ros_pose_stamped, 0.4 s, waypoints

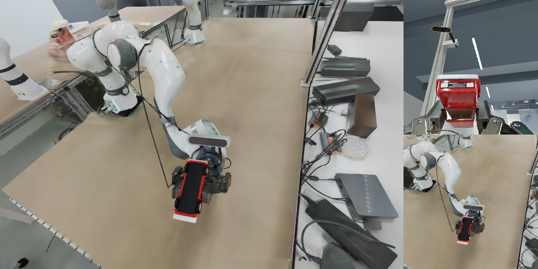R 741 -445 331, 18 -73 66, -97 -22 2, 39. Camera 842 -535 647, -35 56 -75, 91 41 -11
pose: {position: {x: 0.7411, y: -0.4451, z: 0.3310}, orientation: {x: 0.326, y: -0.250, z: 0.710, w: 0.571}}
gripper: {position: 0.0392}

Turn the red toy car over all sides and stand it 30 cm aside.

pose: {position: {x: 0.7714, y: -0.4733, z: 0.3003}, orientation: {x: 0.440, y: -0.408, z: 0.630, w: 0.493}}
gripper: {position: 0.0000}
